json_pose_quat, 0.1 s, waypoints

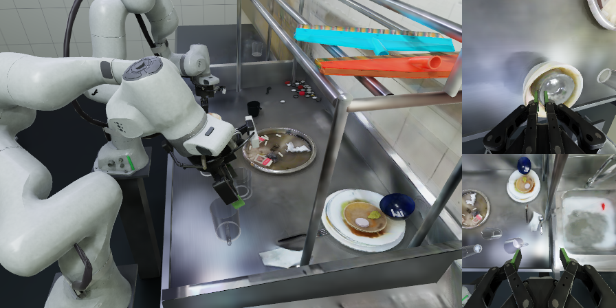R 368 -276 357, 48 1 -88, 2 -100 0, 87. L 339 560 60, 5 -24 -97, -1 -97 24, 15. Camera 284 -774 850, 11 79 -61, 99 -13 1
{"right": {"position": [0.368, -0.276, 0.357], "rotation": [0.005, -0.968, -0.010, -0.250], "gripper": 0.087}, "left": {"position": [0.339, 0.560, 0.060], "rotation": [0.121, 0.992, -0.003, 0.027], "gripper": 0.015}}

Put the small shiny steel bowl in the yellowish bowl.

{"right": {"position": [0.368, -0.275, 0.358]}, "left": {"position": [0.355, 0.567, 0.118], "rotation": [0.122, 0.992, -0.003, 0.027], "gripper": 0.055}}
